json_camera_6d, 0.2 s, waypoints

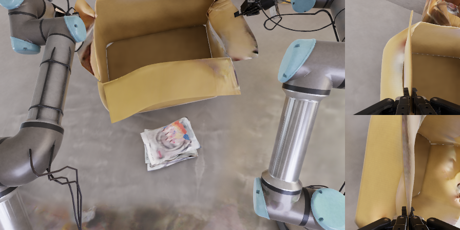R 298 -461 1070, -75 19 64, -65 -1 -76, 4. L -392 -361 965, 25 -6 97, 93 -28 -25, 6. Camera 1162, -11 -47 -87
{"right": {"position": [0.298, -0.461, 1.070], "rotation": [0.142, 0.982, -0.128, -0.649, -0.006, -0.761], "gripper": 0.004}, "left": {"position": [-0.392, -0.361, 0.965], "rotation": [-0.286, -0.958, 0.018, 0.926, -0.281, -0.253], "gripper": 0.006}}

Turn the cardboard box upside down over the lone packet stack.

{"right": {"position": [0.323, -0.469, 1.002], "rotation": [0.031, 0.983, -0.183, -0.437, -0.152, -0.887], "gripper": 0.000}, "left": {"position": [-0.407, -0.370, 0.883], "rotation": [-0.342, -0.939, 0.042, 0.836, -0.324, -0.442], "gripper": 0.000}}
